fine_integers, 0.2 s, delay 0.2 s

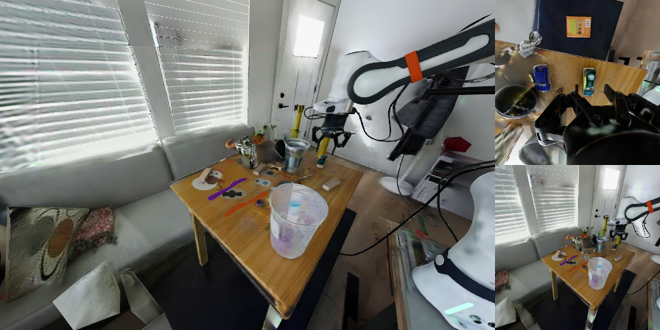R 446 -185 66, 0 -1 -100, -100 -3 0, 58. Camera 392 505 371, 47 -70 -54, -83 -56 1
44599,-18503,6590,22548,-21826,68,5847

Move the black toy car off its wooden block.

44429,-18142,4111,21983,-22417,-29,5823
